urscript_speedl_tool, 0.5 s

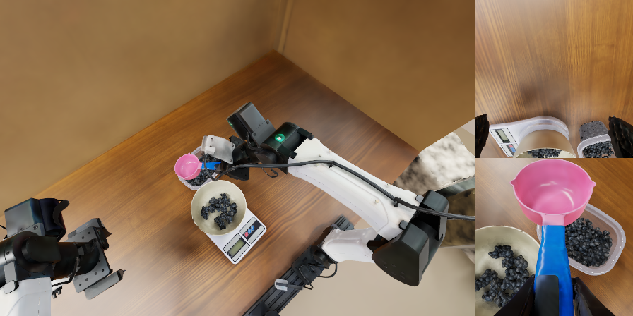R -47 559 238, -61 79 8, 10 -2 99, 24. L -288 554 17, 3 100 9, -52 -6 85, 95. Camera 766, 0 90 43, 100 0 0

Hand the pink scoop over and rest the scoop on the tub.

speedl(in_tool([-0.056, 0.093, 0.013, 0.06, -0.10, -0.03]), a=5) # right
rq_move(255) # right
speedl(in_tool([0.000, -0.001, -0.001, 0.00, 0.00, 0.00]), a=5) # left
rq_move(0) # left
